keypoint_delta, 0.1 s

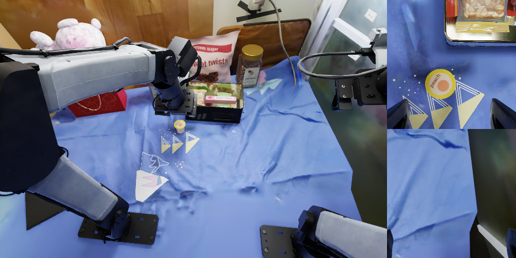R 337 304 280, 16 92 37, 98 -11 -16, 98. L -65 437 398, 6 95 32, 99 -3 -11, 70. Camera 542, -4 79 61, 100 5 0

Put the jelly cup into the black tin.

R500500500496500501504499500 L493519481500497513491493512
